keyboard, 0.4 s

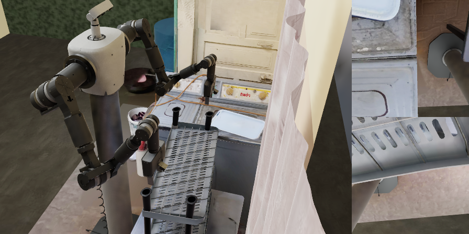R -89 1079 1136, 1 100 1, -37 1 -93, 80. L 207 1206 1963, -2 100 2, -31 1 -95, 80. Camera 1715, 0 56 83, 100 0 0

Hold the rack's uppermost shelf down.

L> d23 r54 s102 k7 e17 l3
